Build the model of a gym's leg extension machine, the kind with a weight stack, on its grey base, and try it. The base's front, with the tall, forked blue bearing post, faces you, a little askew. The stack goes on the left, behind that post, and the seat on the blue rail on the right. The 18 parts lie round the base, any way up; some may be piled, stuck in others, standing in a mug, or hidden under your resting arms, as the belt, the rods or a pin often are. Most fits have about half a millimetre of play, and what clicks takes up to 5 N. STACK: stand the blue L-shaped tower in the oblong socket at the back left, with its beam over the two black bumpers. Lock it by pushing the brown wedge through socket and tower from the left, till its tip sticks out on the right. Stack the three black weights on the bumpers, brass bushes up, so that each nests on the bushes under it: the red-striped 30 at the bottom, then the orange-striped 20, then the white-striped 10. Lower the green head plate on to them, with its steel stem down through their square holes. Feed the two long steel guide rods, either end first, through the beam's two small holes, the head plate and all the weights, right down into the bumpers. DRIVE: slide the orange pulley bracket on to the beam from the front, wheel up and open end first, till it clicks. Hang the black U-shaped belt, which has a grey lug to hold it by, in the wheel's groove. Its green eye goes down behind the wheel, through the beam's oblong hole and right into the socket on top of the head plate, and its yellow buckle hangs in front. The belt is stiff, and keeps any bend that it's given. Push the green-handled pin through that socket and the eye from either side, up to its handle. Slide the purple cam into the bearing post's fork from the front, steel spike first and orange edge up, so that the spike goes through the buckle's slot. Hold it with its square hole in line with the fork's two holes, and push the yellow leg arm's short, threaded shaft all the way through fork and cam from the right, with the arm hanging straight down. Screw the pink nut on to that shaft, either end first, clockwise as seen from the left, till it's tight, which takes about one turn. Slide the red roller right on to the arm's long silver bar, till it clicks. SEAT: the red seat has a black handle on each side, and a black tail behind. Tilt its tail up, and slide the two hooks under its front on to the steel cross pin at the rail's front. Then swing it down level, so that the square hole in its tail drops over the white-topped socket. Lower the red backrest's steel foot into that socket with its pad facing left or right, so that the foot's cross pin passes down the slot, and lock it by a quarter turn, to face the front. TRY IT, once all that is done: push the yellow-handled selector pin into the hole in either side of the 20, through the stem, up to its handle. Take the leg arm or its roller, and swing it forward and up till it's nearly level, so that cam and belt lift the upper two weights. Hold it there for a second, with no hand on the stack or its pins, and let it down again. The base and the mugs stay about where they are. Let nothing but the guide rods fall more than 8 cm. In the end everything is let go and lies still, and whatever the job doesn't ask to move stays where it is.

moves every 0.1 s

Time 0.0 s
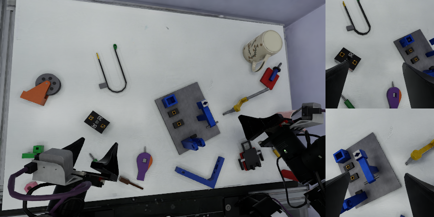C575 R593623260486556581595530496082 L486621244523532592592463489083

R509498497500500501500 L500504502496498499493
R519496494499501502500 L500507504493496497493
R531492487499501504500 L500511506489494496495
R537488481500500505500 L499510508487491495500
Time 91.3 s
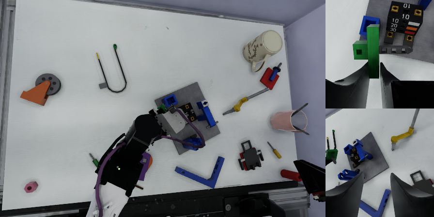C575 R620610229480537591587550499039 L531650262566552554559508420014

L512476509528527500490
L511477509528527500490
L511477508528526500490
R496495507498495499500 L511476507529526499490
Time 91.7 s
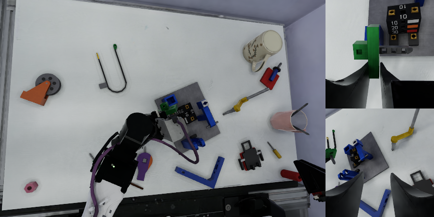C575 R620611230480538590587550499039 L531648264574545549542526413014

R491491515495491498500 L511476506530526499490
R484486525493487496500 L511476504529525499490
R480480531494486493500 L510475504528523498490
R484480528497489492500 L510476503525520498490
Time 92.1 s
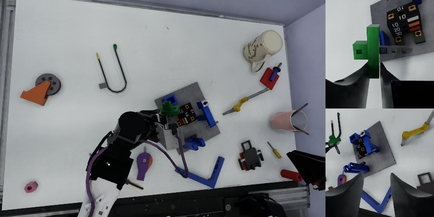C575 R613610237464547581587549509039 L532646265581539544526544414014

R483481527499492491500 L509477502523519497490
R480483527500492491500 L509478501523518497490
R475483528500491491500 L508479501522518497490
R471484528501490491500 L507479500523517498490
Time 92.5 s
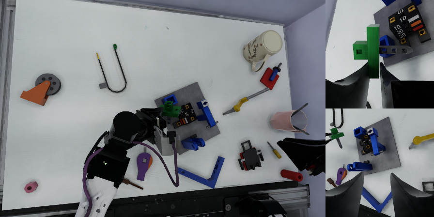C575 R604608245457555572588543519039 L532644265585534540516556419014

R471487527501492491500 L507479500523517498490
R468488524502492491500 L507479499523517498490
R480486516504496494500 L507480498519515497490
R480485515505496494500 L506480498519515497490
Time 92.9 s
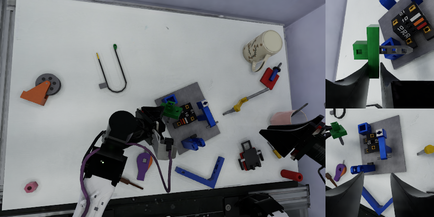C575 R593609252454561564588538528039 L532642265588530536507568427014

R477487514505496494500 L506481497519515497490
R466487516504493493500 L505481497521515497490
R474489512503494495500 L505483497517513497490
R476491511504496495500 L505482496518513497490
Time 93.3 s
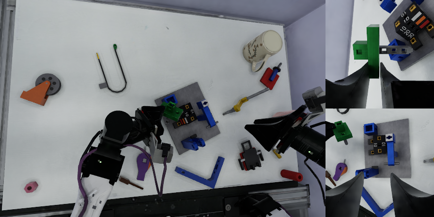C575 R582610255452565559588533536039 L532641265591526533502576435014

R475491509504496495500 L505481495519514497490
R464490509505494494500 L504481495522515497490
R472489508505495496500 L504483495518513497490
R474492507504496496500 L504482495518513497490
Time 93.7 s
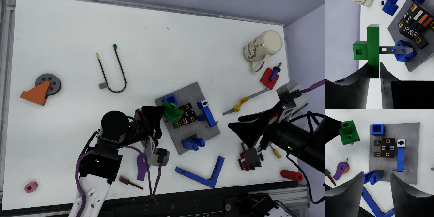C575 R571612256451568555586528543039 L532639264593523529497583444014

R474492505505496496500 L504482494519514497490
R465490505506494496500 L503481493521514497490
R472491502505495497500 L503484493518513497490
R473493502505496497500 L503484492518513497490
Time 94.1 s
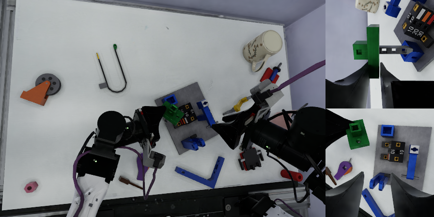C575 R560615256450570551583524550039 L532637264595520526493589456014

R473492502505497497500 L503483491519513497490
R467491502506496497500 L502483491520513497490
R471491500505496498500 L502485492517512497490
R478492500505497498500 L502485492517512497490
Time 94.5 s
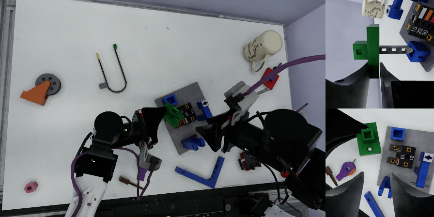C575 R550617254450572548581519556039 L532635263596517522491594467014

R485489502505499499500 L501485492516512497490
R485487502506499499500 L501486491516511497490
R485488500505498500500 L501487491514511497490
R488489501505499500500 L502488491513510497490
